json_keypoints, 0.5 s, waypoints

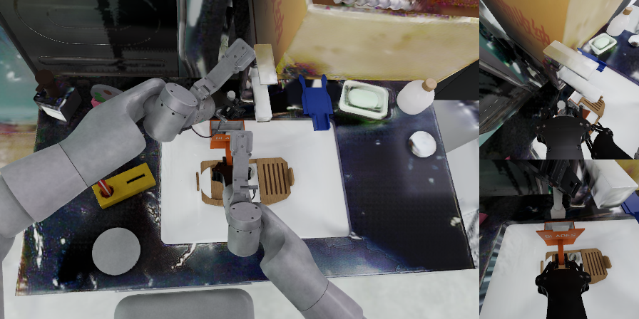R 472 -112 140, 76 0 -65, 0 -100 0, 14. L 583 -110 245, 50 -49 -71, -71 -70 -1, 17. Camera 161 -5 1012, 34 -14 -93, -7 -99 13
{"right": {"points": [381.4, -112.1, 218.1, 472.1, -95.3, 139.5, 472.0, -129.3, 139.5]}, "left": {"points": [522.9, -50.5, 330.5, 570.1, -122.7, 245.1, 596.2, -96.7, 245.5]}}

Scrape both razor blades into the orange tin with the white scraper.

{"right": {"points": [381.3, -112.1, 218.1, 472.0, -102.3, 139.5, 472.0, -122.3, 139.5]}, "left": {"points": [515.2, -50.7, 345.5, 567.9, -116.9, 259.8, 582.1, -102.8, 259.9]}}
